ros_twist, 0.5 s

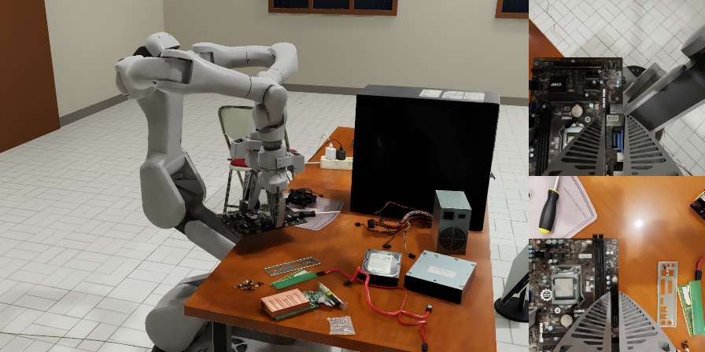R 457 -173 85, 4 6 -100, 74 -67 -1, 9. L 331 -88 95, -15 -16 -98, -74 67 0, 28. Camera 970 -1662 807, -33 88 -34, 94 35 0

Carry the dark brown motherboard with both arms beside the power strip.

right_twist: {linear: {x: 0.005, y: 0.111, z: 0.025}, angular: {x: 0.00, y: 0.00, z: 0.00}}
right_gripper: {position: 0.000}
left_twist: {linear: {x: 0.005, y: 0.112, z: 0.027}, angular: {x: 0.00, y: -0.01, z: -0.01}}
left_gripper: {position: 0.000}
